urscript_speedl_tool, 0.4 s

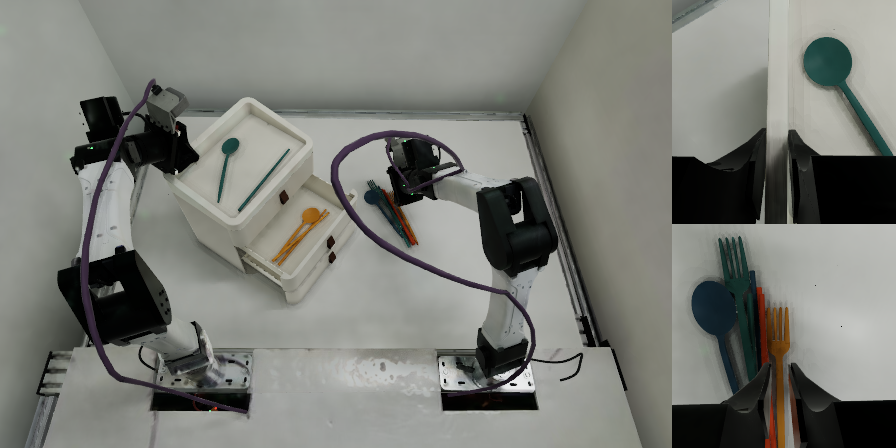R 185 921 616, -20 83 52, 93 0 36, 12. L -294 697 575, 49 51 71, 83 -2 -56, 16. Camera 964, 2 87 50, 100 -2 0

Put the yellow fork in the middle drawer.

speedl(in_tool([-0.017, 0.000, 0.015, 0.00, -0.04, 0.00]), a=5) # right
rq_move(221) # right
speedl(in_tool([0.000, 0.000, 0.000, 0.00, 0.00, 0.00]), a=5) # left
rq_move(255) # left
